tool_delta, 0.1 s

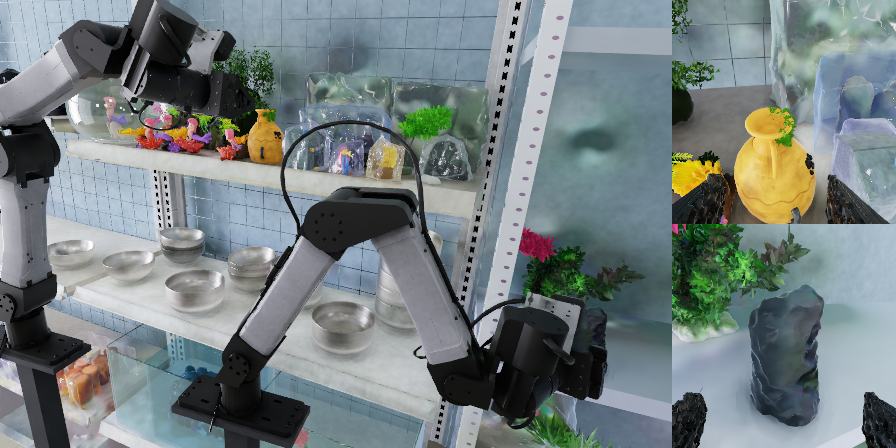R 375 352 535, 74 5 67, 67 -14 -73, 77. L -167 32 739, 53 18 83, 84 2 -54, 50. Camera 507, 2 31 95, 100 -5 0

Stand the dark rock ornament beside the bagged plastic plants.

R501499498500500499501 L500500500500500500501
